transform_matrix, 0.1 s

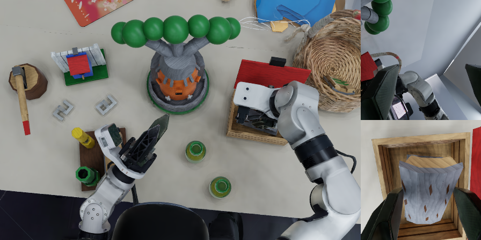R 335 -168 70, 11 25 -96, 98 -21 6, 49. L 259 36 220, 69 -52 50, -50 15 85, 68. Camera 96 -14 917, 24 2 -97, 7 -100 0
right matrix: 0.185 0.977 0.107 0.335 0.946 -0.207 0.250 -0.168 0.266 0.055 -0.962 0.070; gripper: 0.049
left matrix: 0.522 -0.498 0.692 0.259 0.839 0.154 -0.522 0.036 0.153 0.853 0.498 0.220; gripper: 0.068

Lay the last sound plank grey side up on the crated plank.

right matrix: 0.179 0.978 0.103 0.336 0.950 -0.199 0.241 -0.165 0.257 0.054 -0.965 0.048; gripper: 0.036
left matrix: 0.523 -0.498 0.692 0.259 0.838 0.153 -0.523 0.036 0.154 0.854 0.497 0.220; gripper: 0.069
